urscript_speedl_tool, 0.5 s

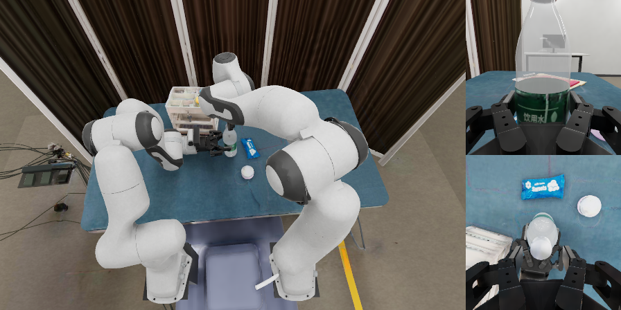R -37 866 670, 0 100 -1, 25 -1 -97, 50. L -43 1018 671, 100 -1 8, 8 -2 -100, 61. Camera 1118, -2 86 51, 100 2 0

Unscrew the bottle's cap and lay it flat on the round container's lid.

speedl(in_tool([0.001, 0.001, 0.031, 0.00, 0.00, 0.00]), a=5) # right
rq_move(106) # right
speedl(in_tool([0.000, 0.000, 0.000, 0.00, 0.00, 0.00]), a=5) # left
rq_move(192) # left
